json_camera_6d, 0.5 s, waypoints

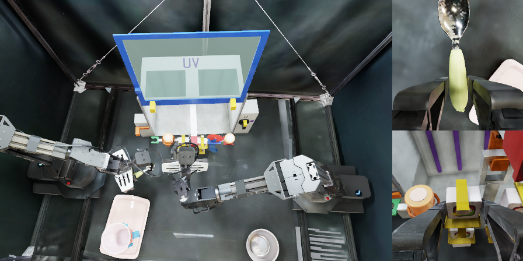R -45 47 851, -6 -75 66, 100 0 10, 37. L -243 180 926, 22 39 90, 37 82 -44, 20. Camera 1000, 1 -39 -92
{"right": {"position": [-0.045, 0.047, 0.851], "rotation": [0.073, -0.659, -0.749, 0.995, -0.001, 0.097], "gripper": 0.037}, "left": {"position": [-0.243, 0.180, 0.926], "rotation": [0.901, -0.432, -0.036, 0.373, 0.816, -0.442], "gripper": 0.020}}

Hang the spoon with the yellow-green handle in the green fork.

{"right": {"position": [-0.044, 0.047, 0.851], "rotation": [0.075, -0.658, -0.749, 0.995, 0.000, 0.099], "gripper": 0.000}, "left": {"position": [-0.233, 0.143, 0.921], "rotation": [0.693, -0.418, -0.587, 0.147, 0.880, -0.452], "gripper": 0.009}}
